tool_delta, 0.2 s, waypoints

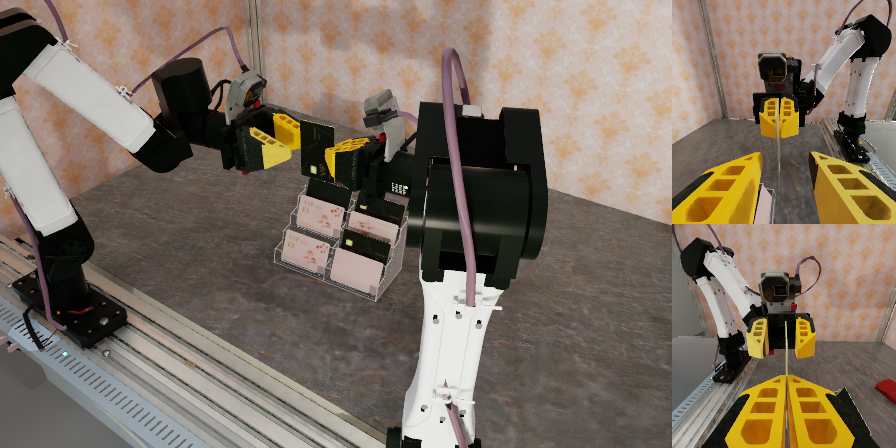R -2 370 703, -88 -2 48, 48 2 88, 0. L -59 369 727, 87 -6 -49, -49 -2 -87, 40. Camera 617, 0 57 82, 100 0 0

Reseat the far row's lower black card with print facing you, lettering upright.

R500500500500500500499 L498493506502499500499
